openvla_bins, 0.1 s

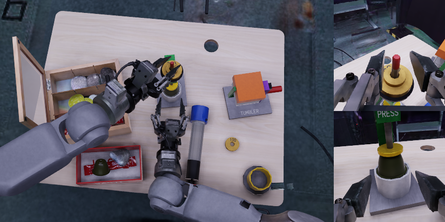R 12 -31 1154, 4 -85 52, 100 4 -2, 62. L 16 -127 994, 65 -54 53, 72 66 -20, 34. Camera 1165, 0 -29 -96

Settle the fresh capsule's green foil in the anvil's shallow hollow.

128 130 127 128 128 128 180 128 128 128 128 128 128 105
